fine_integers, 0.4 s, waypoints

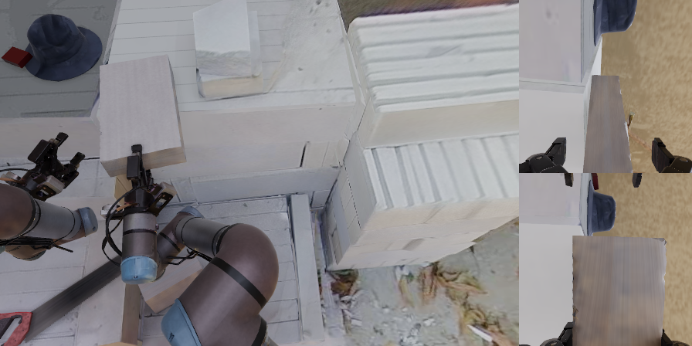R 572 273 670, 100 7 6, -6 1 100, 76. L 616 461 655, 88 -47 0, 3 5 100, 87. Camera 69 1 1480, 47 -3 -88, -4 -100 2
57169,27288,66956,11212,12274,12799,7637,61605,46101,65487,13731,8795,7880,8709

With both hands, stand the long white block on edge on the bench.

56117,26302,67859,11211,12136,12970,3294,61874,45275,65502,13795,8654,7738,8760
